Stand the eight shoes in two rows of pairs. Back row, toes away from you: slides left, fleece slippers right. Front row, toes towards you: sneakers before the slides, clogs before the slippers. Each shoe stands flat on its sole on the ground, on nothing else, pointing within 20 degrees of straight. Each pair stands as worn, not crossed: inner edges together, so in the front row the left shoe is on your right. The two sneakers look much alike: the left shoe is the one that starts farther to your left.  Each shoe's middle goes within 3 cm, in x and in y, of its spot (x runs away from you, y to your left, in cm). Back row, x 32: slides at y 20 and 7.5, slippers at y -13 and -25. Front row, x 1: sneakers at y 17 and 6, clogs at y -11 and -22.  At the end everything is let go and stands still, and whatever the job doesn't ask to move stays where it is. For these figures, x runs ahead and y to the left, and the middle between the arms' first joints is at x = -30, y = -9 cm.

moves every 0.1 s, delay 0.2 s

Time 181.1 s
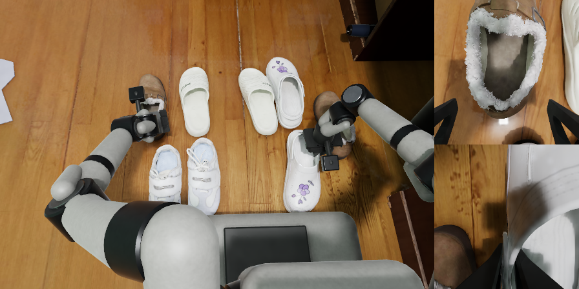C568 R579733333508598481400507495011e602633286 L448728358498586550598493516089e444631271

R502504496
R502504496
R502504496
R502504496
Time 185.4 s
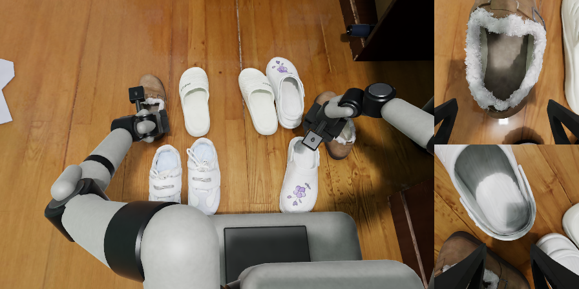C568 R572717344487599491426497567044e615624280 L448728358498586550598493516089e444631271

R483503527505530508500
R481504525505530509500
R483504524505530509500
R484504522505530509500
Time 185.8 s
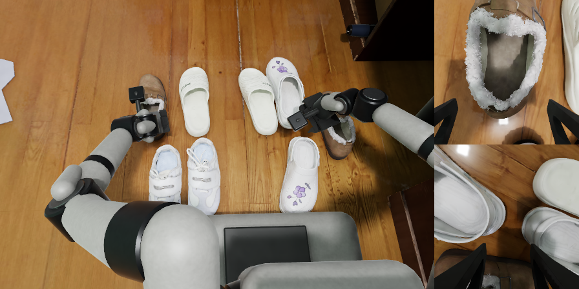C568 R567718354478597505464487592044e614629279 L448728358498586550598493516089e444631271

R485504522504529509500
R486504520504529510500
R487504519505530511500
R488504516505530511500
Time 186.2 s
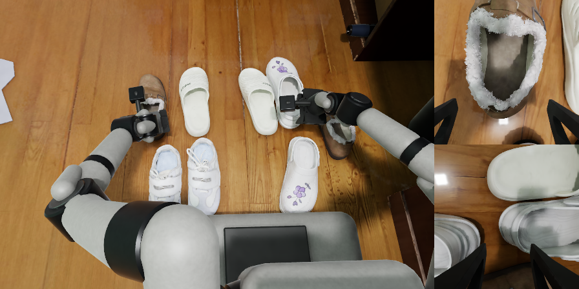C568 R563720362473594520503480598044e611636278 L448728358498586550598493516089e444631271

R489505514504529511500
R490504514504529512500
R491503514505530512500
R491504512505529513500
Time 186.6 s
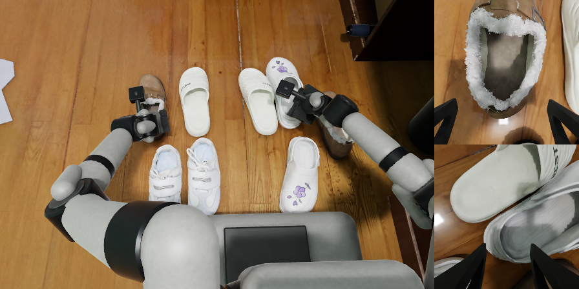C568 R560721369472588538547479585044e604646275 L448728358498586550598493516089e444631271

R490505509504529514500
R493504509504529514500
R492503509504529514500
R493503507504528514500
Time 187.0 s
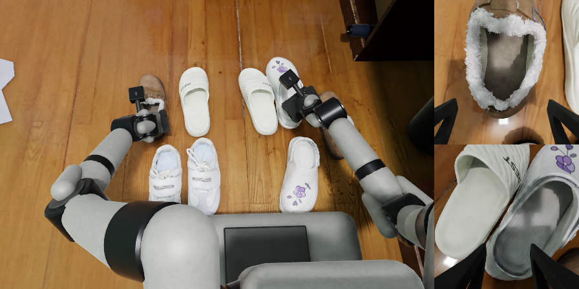C568 R558722375478580556584487552044e591659270 L448728358498586550598493516089e444631271

R494503506504526515500
R496504504503520512500
R498503503503516509500
R500502501502509504500
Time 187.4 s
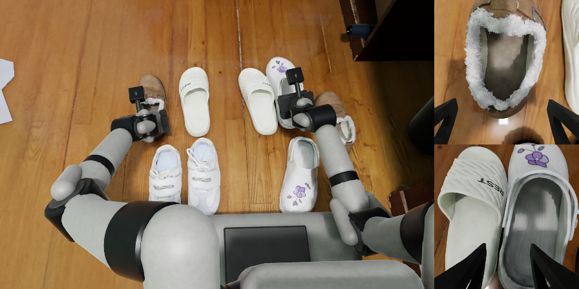C568 R556723378484574565597501522044e578666267 L448728358498586550598493516089e444631271

R502504499500503501500
R503503499
R504503499
R504503499
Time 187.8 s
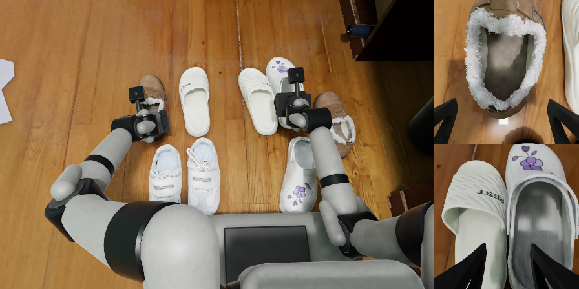C568 R555722379486571569599507513044e573667265 L448728358498586550598493516089e444631271

R504502499
R503502499
R503501500
R502501500
R502501499
hold
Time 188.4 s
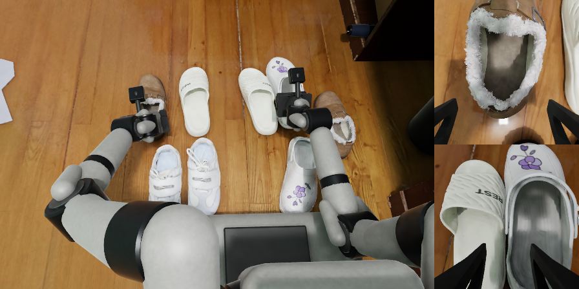C568 R555722379486571569599507513044e573667265 L448728358498586550598493516089e444631271

hold
hold
hold
R500504504
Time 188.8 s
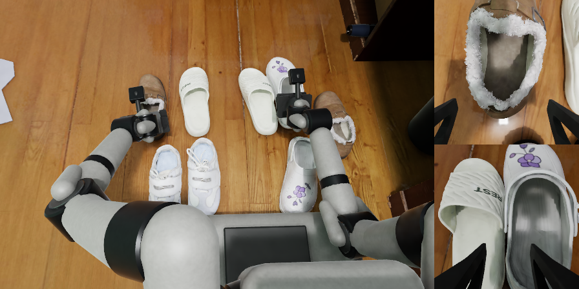C568 R555723378487572568599507513044e573667266 L448728358498586550598493516089e444631271

R499509507
R498514510
R496513514
R495511514
R495511512
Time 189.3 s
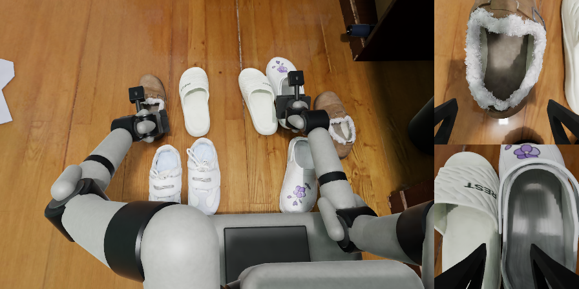C568 R556729381488572568599506511044e572665269 L448728358498586550598493516089e444631271

R495509510
R495507509
R495504508
R495501507
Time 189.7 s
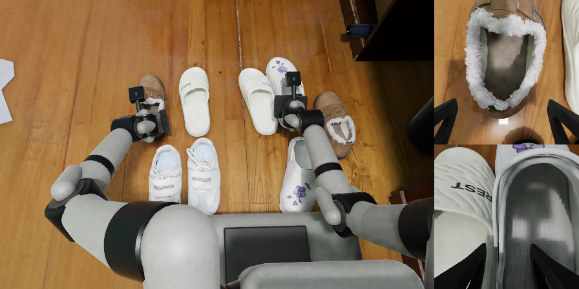C568 R556734384488572568599506511044e570661275 L448728358498586550598493516089e444631271

R496498505
R497498503
R497498502500500501460
R498498502500500501460
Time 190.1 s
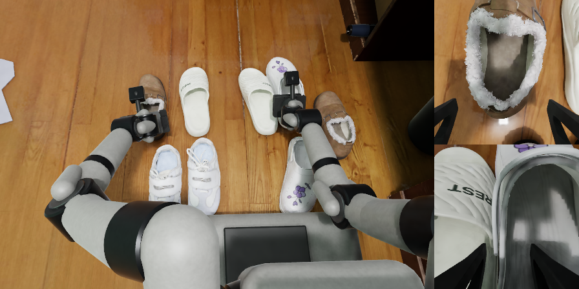C568 R556736385488572568599506511044e569658278 L448728358498586550598493516089e444631271

R497498502500499500472
R499499501500499500489
R499499501500500500490
R498498501500500500490
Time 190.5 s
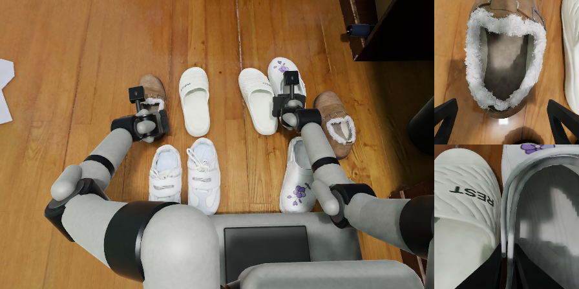C568 R555736386488572568599507511011e568658278 L448728358498586550598493516089e444631271

hold
R499498502
hold
hold
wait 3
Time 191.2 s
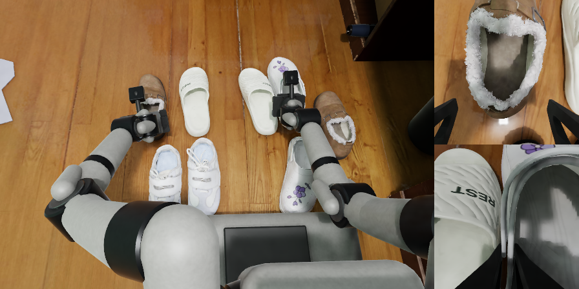C568 R555736386487572568599507511011e569659278 L448728358498586550598493516089e444631271

R501492499
R501485498
R500467496501498498490
R500456491501496495490
R499453493502484492490
R498460494502474489490
